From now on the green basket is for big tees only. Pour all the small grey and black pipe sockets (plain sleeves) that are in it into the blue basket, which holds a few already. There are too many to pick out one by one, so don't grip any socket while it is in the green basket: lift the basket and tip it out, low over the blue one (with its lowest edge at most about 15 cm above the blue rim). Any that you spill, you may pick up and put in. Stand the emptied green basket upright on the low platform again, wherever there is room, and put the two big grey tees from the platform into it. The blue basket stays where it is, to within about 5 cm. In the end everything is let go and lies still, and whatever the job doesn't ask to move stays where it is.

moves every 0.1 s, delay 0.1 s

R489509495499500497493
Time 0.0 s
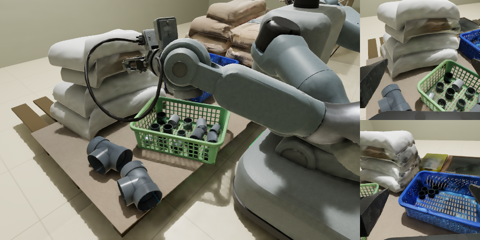C536 R619560576408530527529503596102e721575478 L473562409457529585589500545101e587567319

R478518489498499495493
R474519485498498495495e508476499
R474520486498499494491e510469499
R474524485497499492492
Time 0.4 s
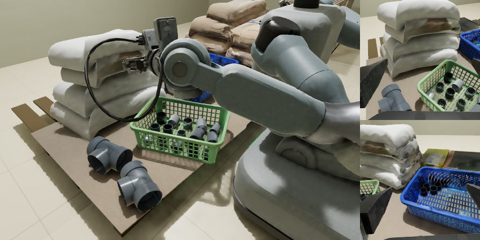C536 R611566573410535526529503596095e722571478 L473562409457529585589500545101e587567319

R471523482496498493494
R481514488498498496500e506475506
R481514488498498496493e507467506
R479521488497499493493
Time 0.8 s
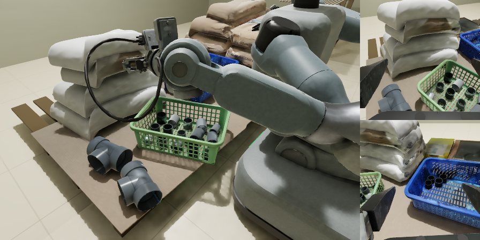C536 R602573568413543524529504596087e724563481 L473562409457529585589500545101e587567319

R472523482497498493495
R482514487498498496500e502476511
R482514486498498496493e502469514
R479521487498500493493
